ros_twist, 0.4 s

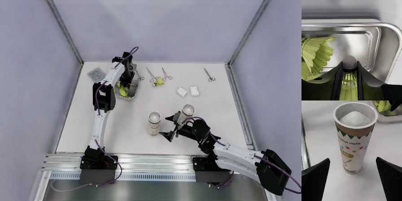R 166 -45 150, 39 91 -12, 92 -39 3, 84. L 494 192 45, 19 -6 -98, -28 -96 0, 20. Camera -171 16 963, 52 1 -86, 1 -100 -1

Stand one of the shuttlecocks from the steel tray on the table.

right_twist: {linear: {x: 0.000, y: 0.000, z: 0.000}, angular: {x: 0.00, y: 0.00, z: 0.00}}
right_gripper: {position: 0.084}
left_twist: {linear: {x: 0.000, y: -0.001, z: -0.003}, angular: {x: 0.00, y: 0.02, z: 0.00}}
left_gripper: {position: 0.020}
